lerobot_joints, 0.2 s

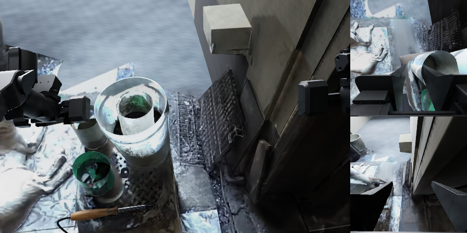R joints 0 71 74 -45 -1 1, 353 -307 276, 74 1 -67, 0 -100 -2, 86. L joints 0 119 102 -51 13 5, 487 272 110, 36 -23 -90, -17 -97 18, 31. Camera 13 52 700, 60 -8 -80, -14 -99 0
{"right_j1.pos": 0.3, "right_j2.pos": 70.6, "right_j3.pos": 73.6, "right_j4.pos": -44.9, "right_j5.pos": -0.5, "right_j6.pos": 0.8, "right_grip.pos": 100, "left_j1.pos": 0.2, "left_j2.pos": 119.4, "left_j3.pos": 101.6, "left_j4.pos": -50.6, "left_j5.pos": 13.2, "left_j6.pos": 5.2, "left_grip.pos": 36}

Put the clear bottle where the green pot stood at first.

{"right_j1.pos": 0.3, "right_j2.pos": 70.6, "right_j3.pos": 73.6, "right_j4.pos": -44.9, "right_j5.pos": -0.5, "right_j6.pos": 0.8, "right_grip.pos": 100, "left_j1.pos": 0.7, "left_j2.pos": 117.4, "left_j3.pos": 104.5, "left_j4.pos": -55.5, "left_j5.pos": 13.4, "left_j6.pos": 5.5, "left_grip.pos": 41}
